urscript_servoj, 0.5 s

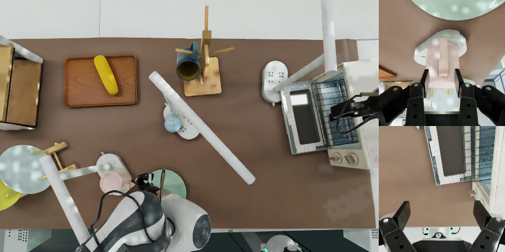R joints 2 2 -6 -92 -1 86 -1, 534 -440 304, -15 0 -99, -2 -100 0, 88. L joints -33 -6 -26 -131 27 96 37, 321 184 133, 13 64 -75, -98 19 -1, 40. Camera 456 -6 864, 11 0 -99, -1 -100 0
servoj([0.0278, 0.0375, -0.0976, -1.6110, -0.0216, 1.5044, -0.0228]) # right
rq_move(0) # right
servoj([-0.5675, -0.1050, -0.4525, -2.2799, 0.4761, 1.6740, 0.6378]) # left
rq_move(138) # left

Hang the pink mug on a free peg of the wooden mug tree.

servoj([-0.5671, -0.1204, -0.4389, -2.3238, 0.4854, 1.7147, 0.6414]) # left
rq_move(137) # left
